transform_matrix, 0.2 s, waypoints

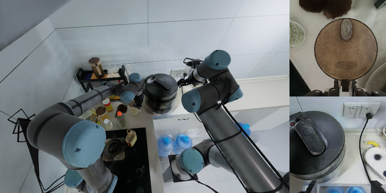R 377 -357 397, 45 0 -89, 0 -100 0, 87. L 435 -49 133, -3 -4 -100, 84 -54 -1, 19. Camera -108 -59 911, 64 -4 -77, -9 -100 -3
right matrix: 0.891 0.004 0.454 0.377 0.005 -1.000 -0.002 -0.357 0.454 0.004 -0.891 0.397; gripper: 0.087
left matrix: 0.544 0.839 -0.035 0.435 0.838 -0.545 -0.039 -0.049 -0.052 -0.008 -0.999 0.133; gripper: 0.019

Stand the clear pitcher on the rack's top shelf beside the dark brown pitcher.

left matrix: 0.543 0.840 -0.029 0.436 0.839 -0.543 -0.040 -0.049 -0.049 -0.002 -0.999 0.139; gripper: 0.000
